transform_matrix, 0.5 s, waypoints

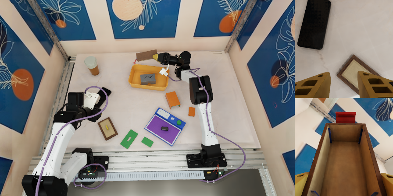R 576 -59 176, 17 98 13, -64 1 76, 72. L 232 262 151, 53 -20 -82, -35 -94 1, 32. Camera -172 -12 961, 51 0 -86, -2 -100 -2
right matrix: -0.745 -0.645 0.173 0.576 0.217 0.010 0.976 -0.059 -0.631 0.764 0.132 0.176; gripper: 0.072
left matrix: 0.773 -0.350 0.529 0.232 -0.286 -0.937 -0.202 0.262 0.566 0.005 -0.824 0.151; gripper: 0.032

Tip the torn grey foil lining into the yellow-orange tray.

right matrix: -0.737 -0.648 0.193 0.578 0.238 0.018 0.971 -0.061 -0.633 0.761 0.141 0.182; gripper: 0.062
left matrix: 0.771 -0.353 0.530 0.232 -0.291 -0.936 -0.199 0.261 0.566 -0.001 -0.824 0.152
